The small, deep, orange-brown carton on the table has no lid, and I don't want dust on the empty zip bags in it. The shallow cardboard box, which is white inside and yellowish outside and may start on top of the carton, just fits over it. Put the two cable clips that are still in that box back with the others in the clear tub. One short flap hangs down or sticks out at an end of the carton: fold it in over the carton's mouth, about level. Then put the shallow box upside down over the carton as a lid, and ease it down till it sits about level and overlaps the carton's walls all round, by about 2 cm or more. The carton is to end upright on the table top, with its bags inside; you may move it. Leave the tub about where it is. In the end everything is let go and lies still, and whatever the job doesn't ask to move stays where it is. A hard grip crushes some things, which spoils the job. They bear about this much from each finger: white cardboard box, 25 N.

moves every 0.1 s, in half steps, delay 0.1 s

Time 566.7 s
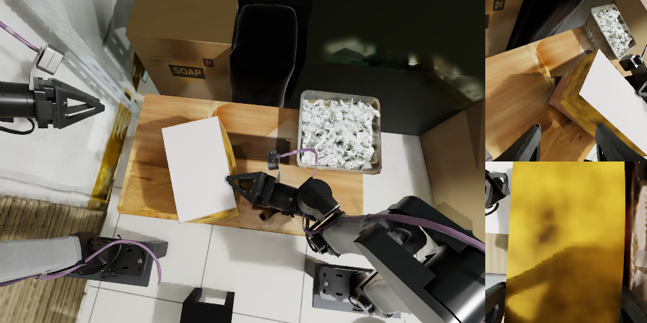C576 R491648274408513536516599505077 L436610304576560524560449438044

R506520499494502493500 L554508455509526541500
R504520499494502493500 L546512457510524545500
R506520499494502493500 L542520458508524545500
R504518499494502493500 L538526461507522548500
R504516499495502495500 L537528463507522548500
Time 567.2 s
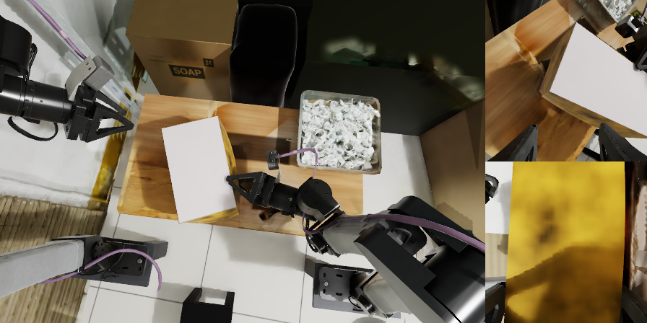C576 R491648274408513536516599505077 L451611295565576511553466423044

R504516499495502495500 L533526466508520547500
R504516501495502495500 L532522468510520547500
R504516499495502495500 L533520472514520546500
R504518499495502495500 L532518477516520546500
R504518499495502495500 L532520479516518546500
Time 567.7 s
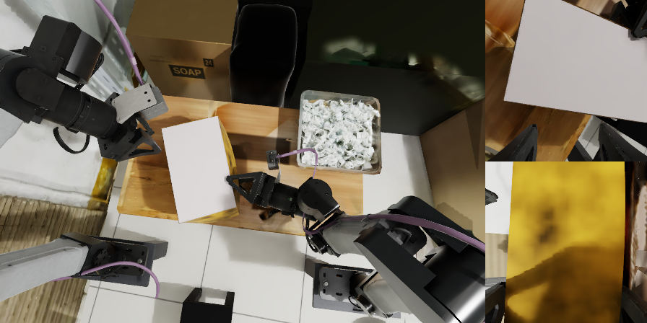C576 R491648274408513536516599505077 L462617284544590501542480411044

R504518499494502493500 L529526483516518546500
R506518499494502493500 L511522495512508534500
R504518499494502493500 L506526499509506533500
R504516499495502495500 L506524501511506530500
R504516499495502495500 L512522497511510530500
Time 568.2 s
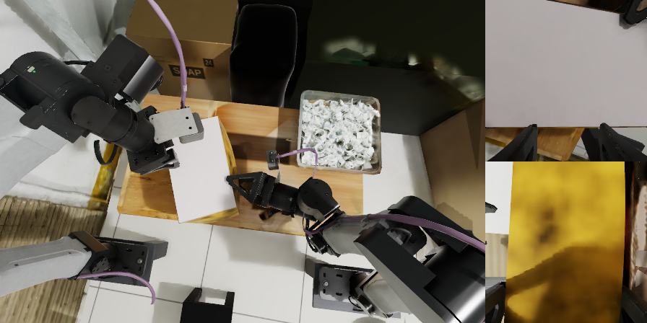C576 R491648274408513536516599505077 L469622279526597501532493406044

R504516499495502495500 L507518496509508523500
R504516499495502495500 L497516505511504520500
R504518499495502495500 L493516506510502518500
R504516501495502495500 L495518505508504519500
R504516499495502495500 L497520503508506519500
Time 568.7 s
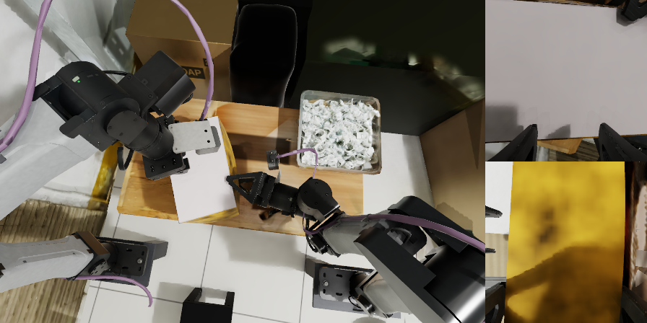C576 R491648274408513536516599505077 L472625277516599502525498403044

R504516499495502495500 L497520505508504517500
R504516499495502495500 L497518505508504517500
R504516499495502495500 L495518505507504515500
R504516499495502495500 L495514507507502513500
R504516501495502495500 L492510508506500509500
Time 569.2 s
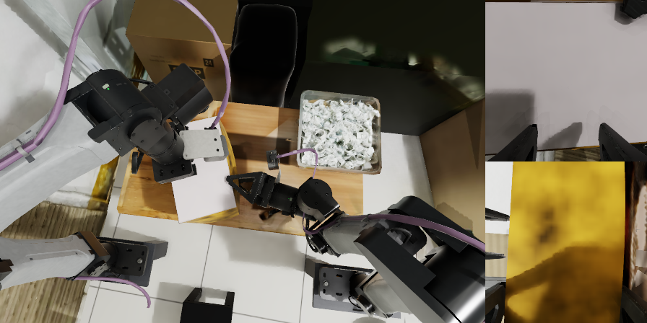C576 R491648274408513536516599505077 L473629276509600502521500402044

R504516501495502495500 L492506508506498507500
R504514499495502495500 L492504508506498507500
R504514499495502495500 L492504508506498507500
R504514499495502495500 L492504508505498505500
R504514499495502495500 L493504506505498505500
